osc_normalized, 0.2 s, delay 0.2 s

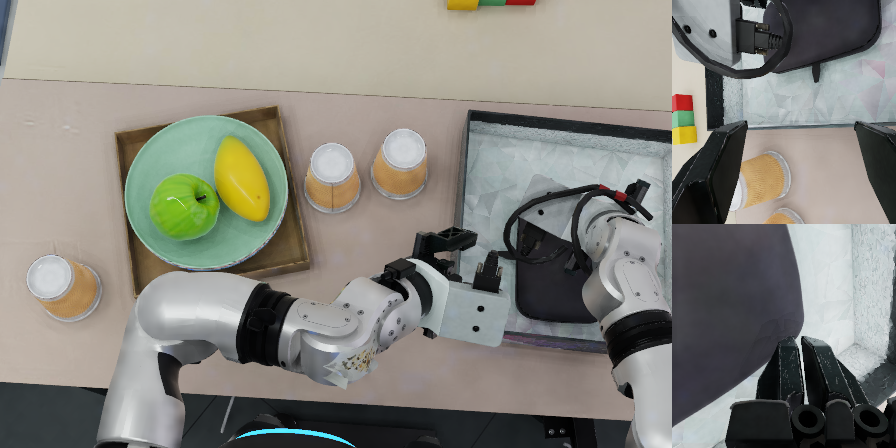R 370 -297 63, 49 -12 -86, 80 -32 50, 4. L 283 -140 132, 46 -57 -67, -78 10 -62, 62. Camera 76 -23 911, 30 2 -95, 6 -100 0

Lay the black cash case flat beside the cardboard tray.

[-0.129, -0.065, -0.017, 0.135, 0.081, 0.137, 0.16, 0.075, -0.073, -0.081, -0.006, 0.079, 0.105, -0.72]
